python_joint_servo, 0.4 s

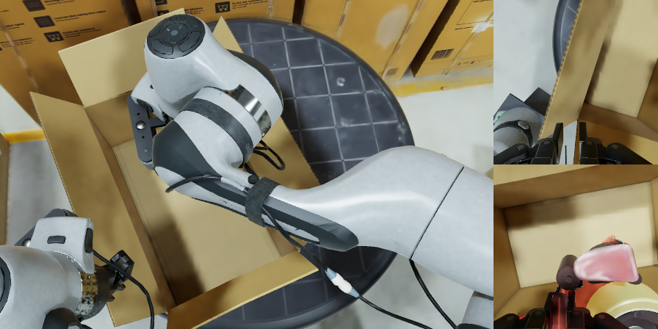R joints 33 9 13 -93 -2 101 -52, 430 123 374, -1 1 -100, 99 15 0, 17. L joints 5 -72 -4 -151 -8 85 -35, 206 278 412, 13 -8 -99, 60 -79 14, 20. Camera 86 82 1164, 37 -5 -93, -12 -99 0
right.servo_j([0.577, 0.161, 0.230, -1.617, -0.032, 1.763, -0.914])
right.gripper.move(0.017)
left.servo_j([0.079, -1.265, -0.064, -2.642, -0.148, 1.489, -0.618])
left.gripper.move(0.020)

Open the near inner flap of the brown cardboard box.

right.servo_j([0.603, 0.310, 0.231, -1.630, -0.081, 1.920, -0.870])
right.gripper.move(0.000)
left.servo_j([0.152, -1.150, 0.039, -2.634, -0.048, 1.659, -0.544])
left.gripper.move(0.004)
